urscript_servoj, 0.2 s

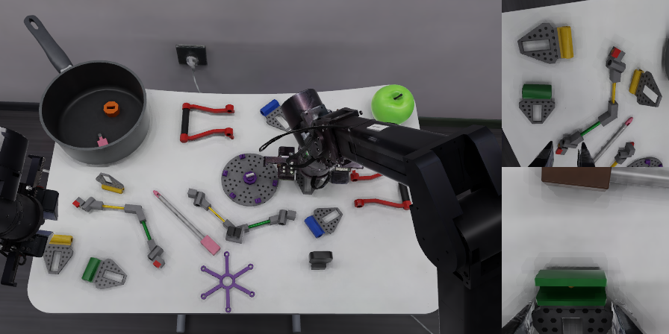R joints 26 124 77 -30 6 28, 391 -135 15, 20 -1 -98, -6 -100 -1, 51. L joints -7 69 49 -54 0 -89, 242 272 154, 21 -4 -98, 97 -14 21, 15. Camera 19 -13 841, 42 -2 -91, 0 -100 2
servoj([0.4534, 2.1610, 1.3383, -0.5312, 0.1089, 0.4887]) # right
rq_move(106) # right
servoj([-0.1302, 1.2128, 0.8555, -0.9447, -0.0045, -1.5520]) # left
rq_move(211) # left

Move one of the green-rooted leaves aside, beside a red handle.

servoj([0.4498, 2.1602, 1.3352, -0.5240, 0.1194, 0.4832]) # right
rq_move(226) # right
rq_move(207) # left
